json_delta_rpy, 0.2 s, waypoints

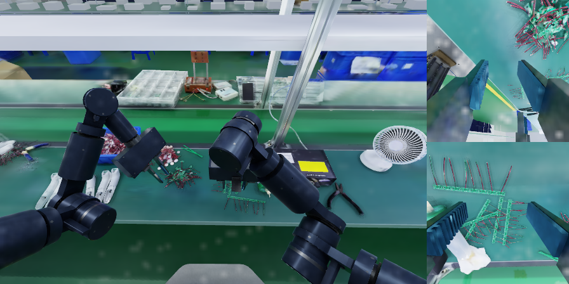R 452 -63 116, 10 -1 -99, 6 100 0, 61. L 490 188 119, -21 -42 -88, 90 -43 -1, 31. Base. Head 0 46. Camera 151 2 652, 69 1 -72, 1 -100 -1

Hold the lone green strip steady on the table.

{"right": {"position": {"x": -0.3, "y": 0.2, "z": -0.1}, "grip": 0.65}, "left": {"position": {"x": -0.1, "y": -0.1, "z": -0.1}, "grip": 0.33}, "base": {"forward": 9.7, "left": 0.1, "turn_left": 0.0}}
